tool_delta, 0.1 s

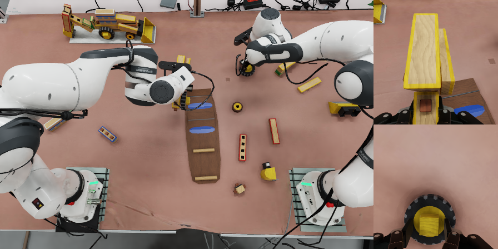R 294 1021 653, 0 100 1, 83 0 56, 50. L -56 885 474, 10 85 52, 99 -3 -14, 32. Camera 1057, -2 95 31, 100 3 0

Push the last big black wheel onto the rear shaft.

R500500500500500500496 L500500500500500500468
